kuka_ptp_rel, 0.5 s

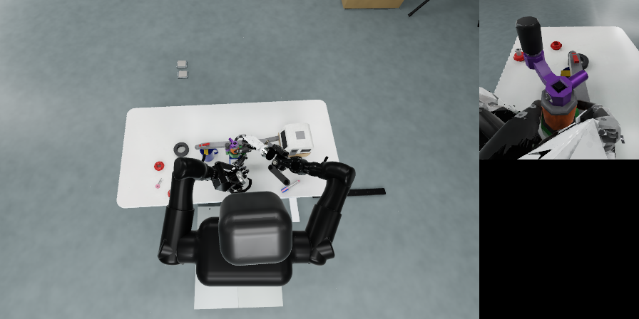R joints 93 -24 -21 93 -19 -24 -5, 442 37 197, -5 87 -50, 100 5 0, 39, tips -17 115 200, -17 170 214, -29 117 165, -49 121 160, -70 124 156. L joints -111 -4 32 -97 -139 18 -44, 418 -9 136, 90 -38 -22, -3 44 -90, 27, tips 20 107 206, 21 164 209, 30 114 158, 51 119 153, 72 125 149. Camera 2 26 1207, 35 -1 -94, 0 -100 1

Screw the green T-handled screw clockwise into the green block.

R: GRIP(0.0)
L: PTP_REL {A1 -3.79, A2 -2.62, A3 2.22, A4 -3.99, A5 -4.23, A6 -5.26, A7 -0.09}
L: GRIP(34.0)
